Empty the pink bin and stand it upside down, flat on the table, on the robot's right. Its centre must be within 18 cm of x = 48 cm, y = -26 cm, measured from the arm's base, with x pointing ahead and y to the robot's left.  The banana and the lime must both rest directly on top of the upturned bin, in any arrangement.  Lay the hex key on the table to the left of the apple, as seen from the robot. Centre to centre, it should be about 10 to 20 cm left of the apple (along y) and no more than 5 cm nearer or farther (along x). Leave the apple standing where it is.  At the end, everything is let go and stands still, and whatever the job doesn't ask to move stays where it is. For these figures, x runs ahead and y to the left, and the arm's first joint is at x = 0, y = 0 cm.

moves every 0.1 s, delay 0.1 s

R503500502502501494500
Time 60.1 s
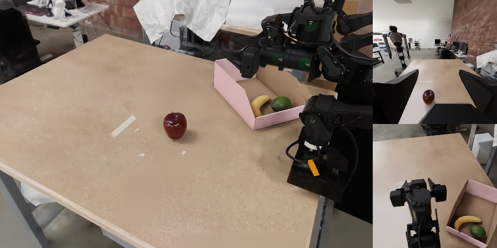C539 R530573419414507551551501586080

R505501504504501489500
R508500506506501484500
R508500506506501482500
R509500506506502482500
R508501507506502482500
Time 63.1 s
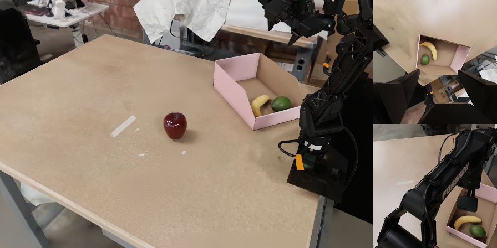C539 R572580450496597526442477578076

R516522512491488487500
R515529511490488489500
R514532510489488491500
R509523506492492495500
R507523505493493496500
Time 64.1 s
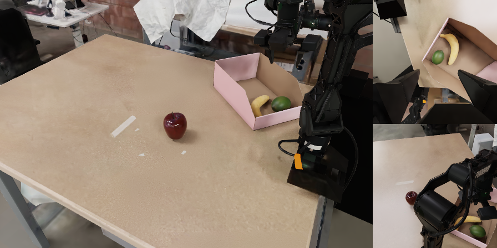C539 R583606457516599497418515555076

R505517503495495498500
R504514503496496498500
R503513502496497498500
R503511502496497498500
R502508502497497499500
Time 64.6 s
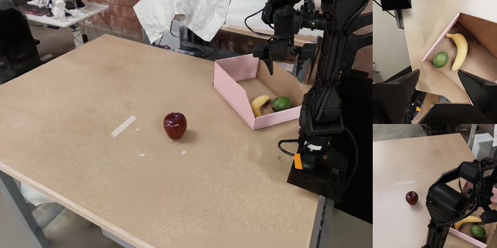C539 R586615458521597490414523546076

R502507502498498499500
R502506502
R501505501499499499500
R501504501498498499500
R502504501
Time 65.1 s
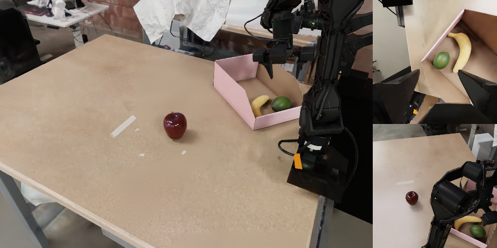C539 R587618459522597487414526543076

R501504501499499499500
R501503501
hold
hold
hold
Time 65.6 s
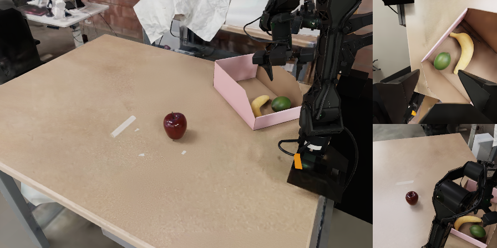C539 R587620459524596486413528541076

R501503501499505502500
R502506502498510505500
R504509503497514507500
R504510503497516507500
R504511503497517507500
R504511504497518507500
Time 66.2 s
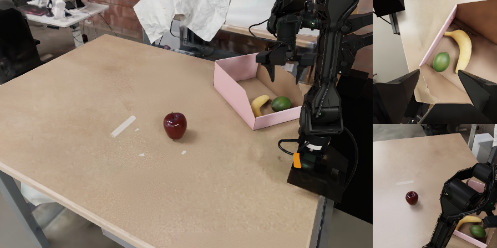C539 R589623460512597479421522557076

R504510504498517507500
R504511504498517507500
R503514503497517507500
R503516503497517507500
R502525501497514506500
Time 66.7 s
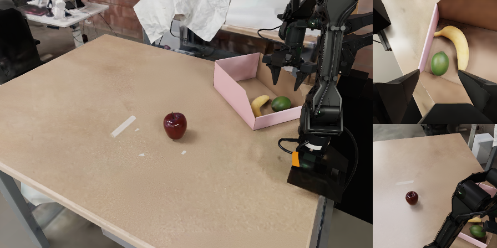C539 R590630462494596473439517577076

R501533499498511505500
R500525498499506503500
R499522498
R498525496
R497525496
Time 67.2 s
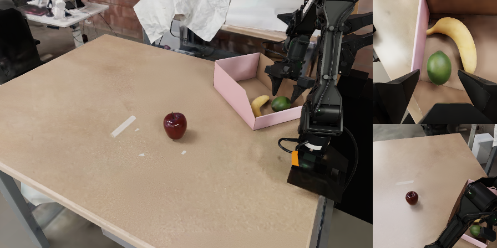C539 R591642461485595473449516584076

R498519497
R499509498499501500470
R499503499499500500470
R500500500500500500481
R500500500500500500490
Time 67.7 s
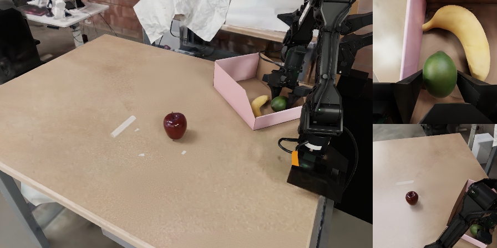C539 R590648460485595472449516584057

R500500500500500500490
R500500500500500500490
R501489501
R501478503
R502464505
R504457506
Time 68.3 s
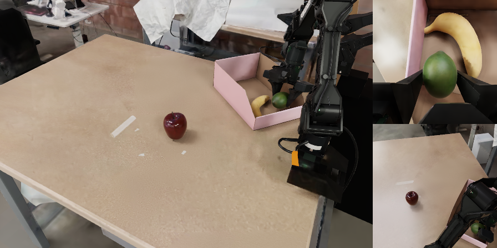C539 R590643461485595472449517584057

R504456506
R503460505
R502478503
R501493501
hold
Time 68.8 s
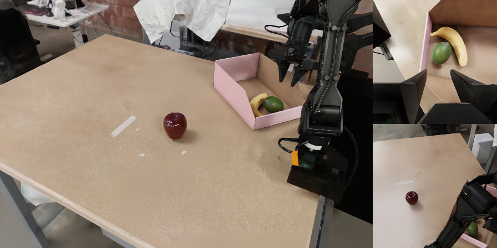C539 R591626463485595472449517584046

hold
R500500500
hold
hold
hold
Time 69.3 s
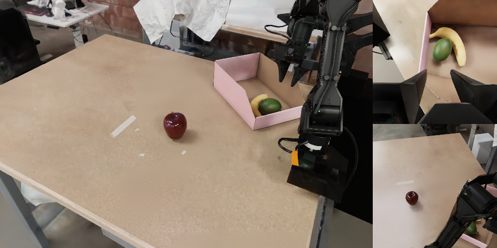C539 R592626463485595472449516585046

R497500498500506499504
R494499497501512498500
R491498496501517498509
R489498495501518498507
R489497495500519498511
R489498495500519497507
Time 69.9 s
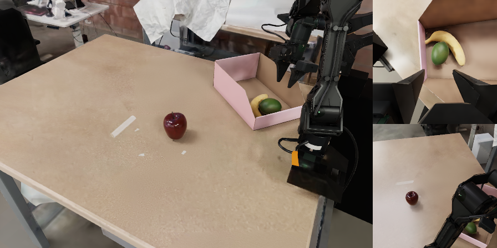C539 R588626462482596477470517594057

R494498498501512498500
R495499497501510499507
R494498498501510499507
R493499497500511499500
R496499499500508499500
